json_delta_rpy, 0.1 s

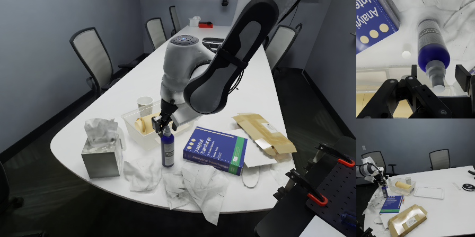R 589 252 163, 21 0 -98, 0 100 0, 58. Camera 133 578 614, 63 -52 -57, -62 -78 2

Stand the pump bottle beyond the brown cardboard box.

{"arm": {"position": {"x": -2.2, "y": 0.1, "z": 13.4}, "rotation": {"roll": 0.0, "pitch": -0.1, "yaw": 0.3}}}
